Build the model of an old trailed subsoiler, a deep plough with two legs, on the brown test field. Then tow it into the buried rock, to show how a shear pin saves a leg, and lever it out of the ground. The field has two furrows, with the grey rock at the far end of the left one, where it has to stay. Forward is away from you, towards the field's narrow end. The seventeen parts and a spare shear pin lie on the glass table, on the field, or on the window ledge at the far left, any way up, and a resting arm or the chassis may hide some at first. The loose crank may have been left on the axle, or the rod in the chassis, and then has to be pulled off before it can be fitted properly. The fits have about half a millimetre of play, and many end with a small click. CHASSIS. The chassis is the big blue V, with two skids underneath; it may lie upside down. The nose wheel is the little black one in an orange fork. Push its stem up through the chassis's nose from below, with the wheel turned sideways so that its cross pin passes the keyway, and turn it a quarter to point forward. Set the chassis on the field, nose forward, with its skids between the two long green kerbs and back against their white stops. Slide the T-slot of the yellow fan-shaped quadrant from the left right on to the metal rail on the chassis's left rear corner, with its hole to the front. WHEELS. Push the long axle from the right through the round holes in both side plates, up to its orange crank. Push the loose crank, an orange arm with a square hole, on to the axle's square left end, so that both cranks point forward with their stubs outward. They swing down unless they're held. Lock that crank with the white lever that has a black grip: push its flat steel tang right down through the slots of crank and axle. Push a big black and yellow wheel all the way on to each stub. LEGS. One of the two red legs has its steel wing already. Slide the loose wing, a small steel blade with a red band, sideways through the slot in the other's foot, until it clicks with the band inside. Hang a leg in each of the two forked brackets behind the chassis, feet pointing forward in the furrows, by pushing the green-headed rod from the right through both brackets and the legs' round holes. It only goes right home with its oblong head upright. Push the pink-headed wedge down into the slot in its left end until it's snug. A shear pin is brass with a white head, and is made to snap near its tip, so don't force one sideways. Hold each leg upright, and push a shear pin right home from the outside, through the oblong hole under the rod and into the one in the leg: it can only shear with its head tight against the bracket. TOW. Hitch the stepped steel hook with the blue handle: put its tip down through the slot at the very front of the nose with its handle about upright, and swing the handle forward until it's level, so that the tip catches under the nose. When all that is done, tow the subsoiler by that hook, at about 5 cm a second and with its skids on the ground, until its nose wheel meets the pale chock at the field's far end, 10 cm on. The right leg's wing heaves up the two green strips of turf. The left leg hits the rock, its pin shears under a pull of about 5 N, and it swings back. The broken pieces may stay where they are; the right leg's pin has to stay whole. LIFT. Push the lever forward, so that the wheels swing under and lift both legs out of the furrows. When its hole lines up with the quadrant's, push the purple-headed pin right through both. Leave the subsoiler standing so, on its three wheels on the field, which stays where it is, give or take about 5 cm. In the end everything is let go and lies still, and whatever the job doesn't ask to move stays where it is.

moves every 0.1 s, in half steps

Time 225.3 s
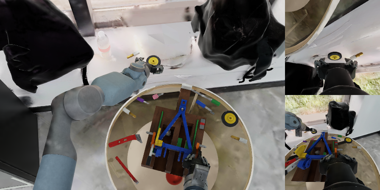C567 R548768312518566573597501476009e609670247 L510803427530568567409501540094e446690323

L502514506
L503512507
L503512507
L500508504
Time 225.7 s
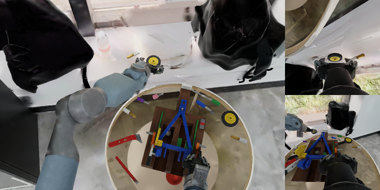C567 R548768312518566573597501476009e609670247 L511806428530568567408500540094e448694323

hold
hold
hold
hold
L500500500500500500460
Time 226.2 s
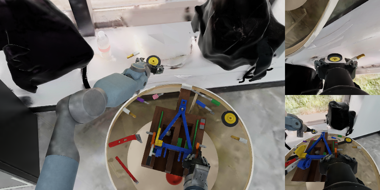C567 R548768312518566573597501476009e609670247 L511806428530568567408500540089e449694322

L500500500500500500460
L500500500500500500460
L500500500500500500460
L500500500500500500460
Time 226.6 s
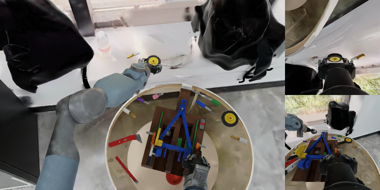C567 R548768312518566573597501476009e609670247 L511806428530568567408500540071e448693323

L500500500500500500460
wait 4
L497462486496498495490
L495424470491494488490
L495426455488492479490
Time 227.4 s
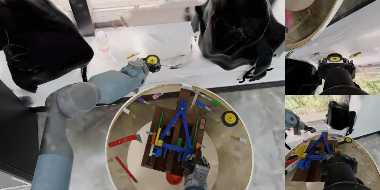C567 R548768312518566573597501476009e609670247 L509797425531569565407507537071e441685324

L499454436483494474490
L495488438485496482490
L495484442486494482490
L498476434484492476490
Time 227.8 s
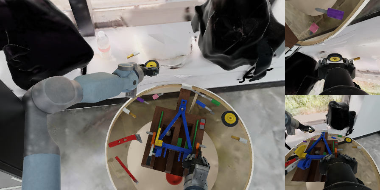C567 R548768312518566573597501476009e609670247 L508792413539570560408525530071e428678324

L493482449486494482490
L497482448486496482490e439496487
L496476435484494476490e426498482
L492484447488494481490
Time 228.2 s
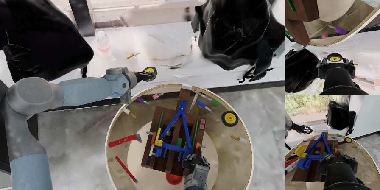C567 R548768312518566573597501476009e609670247 L505789402546570555411541522071e414676321

L496484446486494482490
L499476436484492476490
L492480452489494483490
L495484444486494482490
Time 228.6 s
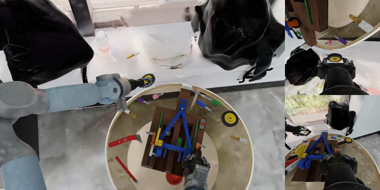C567 R548768312518566573597501476009e609670247 L504785391553568551417554513071e404676317

L496474435484492476490
L491482450488494481490
L495482448488496481490
L495478438484492476490
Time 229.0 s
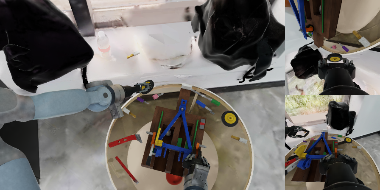C567 R548768312518566573597501476009e609670247 L503780381561564547426568503071e394676311

L492486447487494484490
L493484445487494484490e452514465
L494476436484492476490e444516455
L492486445486494482490
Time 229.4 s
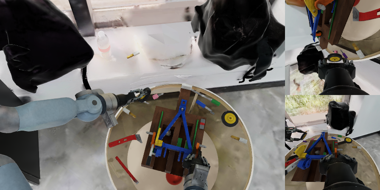C567 R548768312518566573597501476009e609670247 L500777370566560544436577492071e384678304

L495486442486494482490
L494474436484492476490
L490486446486494482490
L494486446486494482490
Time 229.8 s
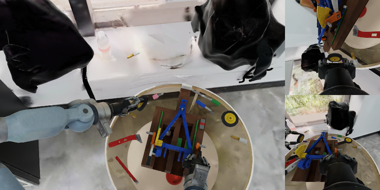C567 R548768312518566573597501476009e609670247 L499773360573554543449584481071e376679297

L492480436484492476490
L492486445487496484490
L491486443487496484490
L490478437484492476490
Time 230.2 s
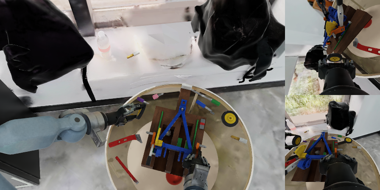C567 R548768312518566573597501476009e609670247 L497769349578547541463588470071e370679290

L490488446485494482490
L492488447487494484490
L494480446488492481490
L493490443485494484490
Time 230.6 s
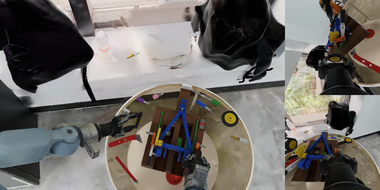C567 R548768312518566573597501476009e609670247 L495766339582540541477589460071e366679283

L497492465492498490490
L505494474495498493490
L512494476495498493490
L513496473493498494490
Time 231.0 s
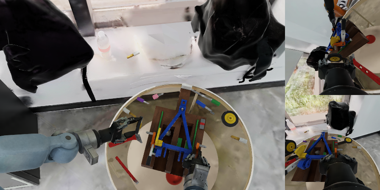C567 R548768312518566573597501476009e609670247 L496764334583537542482588456071e365679281

L513496478496498495490
L512496480496500495490
L510496481496500495490
L509496484
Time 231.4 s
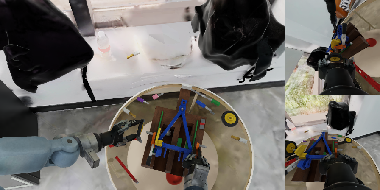C567 R548768312518566573597501476009e609670247 L497763331584536542486588454071e365680282

L510498481497500497490
L511496483496500495490
L506498489
L504500494
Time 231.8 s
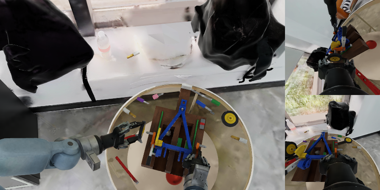C567 R548768312518566573597501476009e609670247 L498763329584535542487587453071e365680282

L503500497
L502500495
hold
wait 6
L499500498503498501506
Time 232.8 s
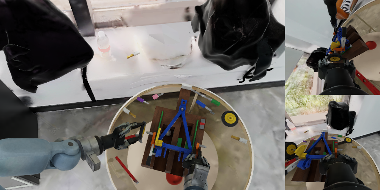C567 R548768312518566573597501476009e609670247 L498763329584534542488587453071e365680282

L499500496506496500500
L500500496
L500504496
L506500498
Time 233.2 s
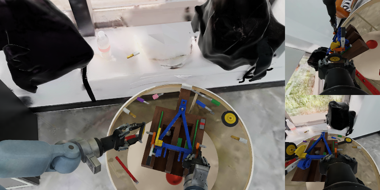C567 R548768312518566573597501476009e609670247 L498763328584533544489588455072e366681283

L510500498
L512500497
L510500498
L510498498
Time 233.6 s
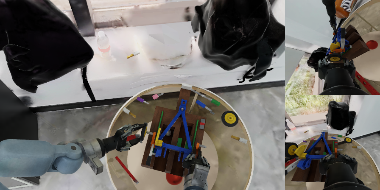C567 R548768312518566573597501476009e609670247 L500763328584533544488588455072e367681285

L510498498
L510498498
L508498499
L514498497517500495500
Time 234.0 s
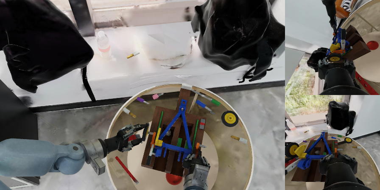C567 R548768312518566573597501475009e609670247 L502763328584531545489590457072e369682287

L517498495533500491500
L520502490533502491500
L518504491531502492500
L511504496517502495500
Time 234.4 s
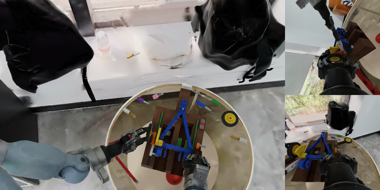C567 R549768312518566573597501475009e609670247 L505762326585516550495598479072e375688294

L507504497510502498500
L506500500514500497500
L506500498510500498500
L506500498506502498500
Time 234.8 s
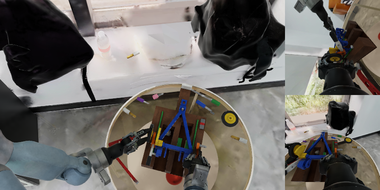C567 R549768312518566573597501475009e609670247 L506762326585511551496599486072e377691296

L506500500
L508500499
L508500499e499508496
L508500499e499508496
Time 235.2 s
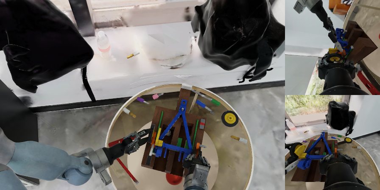C567 R548768312518566573597501475009e609670247 L507763326586510551497599487072e378692296

L509498496
L511498496
L509498494
L509498494
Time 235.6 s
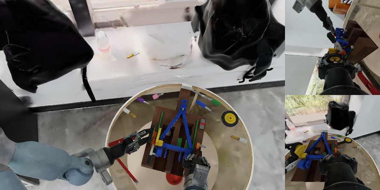C567 R549768312518566573597501475009e609670247 L508763326585510551497599487072e378693296

L508498493
L508498493
L508498493
L508498493
L508498493
L508498493
R498500501500500500514 L508498493
R501500502500500500514 L508498493
R501500502500500500511 L509498494
L509498494
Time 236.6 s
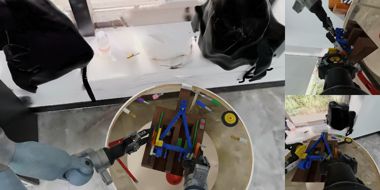C567 R548768312518566573597501476020e609670247 L508763326585510551496599487072e378693296

L509496494
L506496493
L506498493
L508498493
L509496494
L509496494
R496480480 L505498496
R492466464 L501500497
R488460464 L500500500
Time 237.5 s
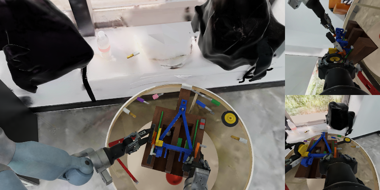C567 R548764307518567572597500475021e610669246 L508763326585510551497599487072e378693296

R492476480
R494478485
R496478484
R496478484
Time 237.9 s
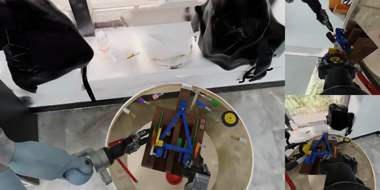C567 R546760304518567572597500476021e610666245 L508763326586510551497599487072e378693296

R497482488
R498484490e497478499
R497486493e494478502
R497488493
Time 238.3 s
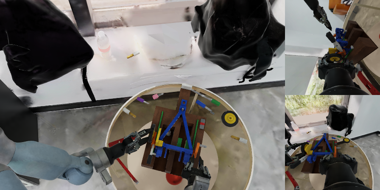C567 R546758302518567572597501476021e610664245 L508763326586510551497599487072e378693296

R499488492
R499488492
R500490494
R501494497
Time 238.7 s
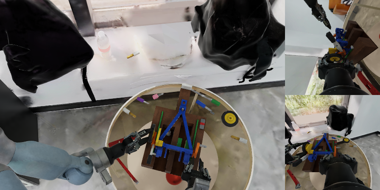C567 R545756300518567572597501476021e610663245 L508763326586510551497599487072e378693296

R501496502e498488501
R501496502e498488501
hold
hold
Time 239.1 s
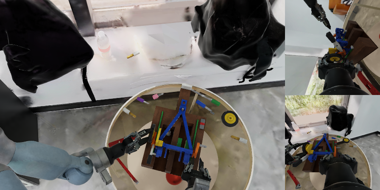C567 R545756300518567572597501476021e610662244 L508763326586510551497599487072e378692296

hold
R527502515500502500540 L501504504489500504500
R554506528498504501540 L500510506475500508500
R548504524500506500540 L501502504482498503500
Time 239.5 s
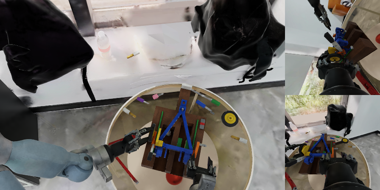C567 R551757303518567572597501474057e613661238 L508764327585517549494597477072e376690295

R544504526502506499540 L500500504488498503500
R551510532500504500532 L498506505483500505500
R567510538498506501518 L500504504480500504500
R562516542498508501506 L500504506482498503500
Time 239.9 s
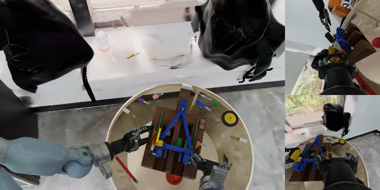C567 R560759309519568570596502472093e616660231 L508766328585525546491593465072e374687294

R559520548499508498500e503500492 L500506506481498505500
R555524547499508498500 L500506504481500505500
R549528549499508498500 L500504504480500504500
R545532553498506501500 L500506506481498505500
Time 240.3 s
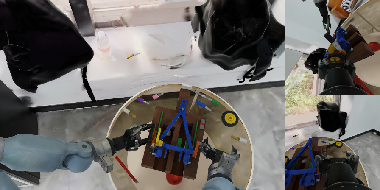C567 R570764319523569569595501468094e616661231 L508768329584535542487587452072e373685293

R540532553498506501500 L500506504483498505500
R545532553500508500500 L500506504482498503500
R540534553500506500500 L500508504480500504500
R542534552499508498500 L500508504481500505500
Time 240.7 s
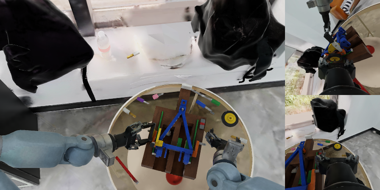C567 R578771329525570567593501463094e615664235 L508769329582544536485579440072e373684292

R539530551497508499500 L500508504483498505500
R533528545 L500506504484498504500
R532522539500504500500e497524510 L500506504486500503500
R526520528e498522507 L500504504488500503500
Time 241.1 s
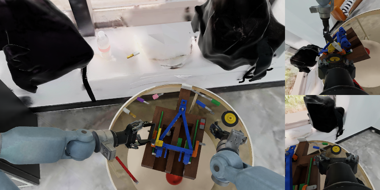C567 R584777337527571565592501461094e614668239 L508771329581550531483571432072e373683292

R520514522500504500500 L500504504493498503500e497506497
R514510520 L500504504493498503500e499506496
R511510517 L499506503490498502500
R511508513500502500500 L497506503490500502500
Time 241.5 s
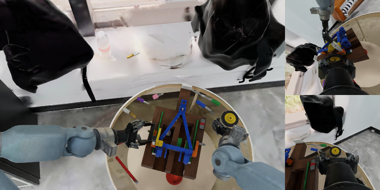C567 R586779341528570565591501459094e613670241 L508772329580553528481566427072e373683292

R508508510 L499504503492500501500
R506506510 L500504504493498503500
R508508510500502500500 L499504503493498503500
R508506510 L500502504493498503500
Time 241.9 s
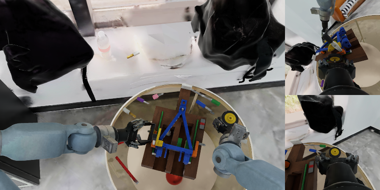C567 R588780343529571565591501458094e613671242 L508773329579556525480562424072e373683293

R505504507 L500504504494498502500
R503502503 L500502504
hold
hold
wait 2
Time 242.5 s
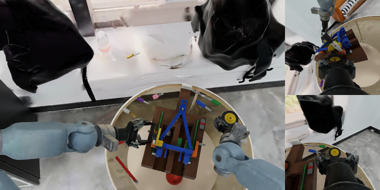C567 R588781343529570565591501458094e612671242 L508773329579557524480560423072e373683293

hold
R501504504
R502510506500502500500
R502512506
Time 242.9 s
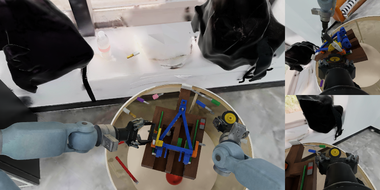C567 R588782344529571564591501458094e612672243 L508773329579557524480560423072e373683293

R502510506
R504510505
R504510505500502500500
R504510505
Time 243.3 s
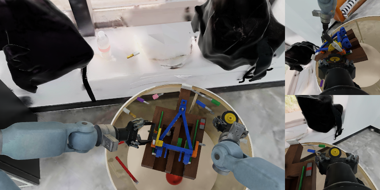C567 R589784345530571564590501457094e611673244 L509773329579557524480560423072e373683293

R505510507
R505510507500502500500
R505510507
R502508506
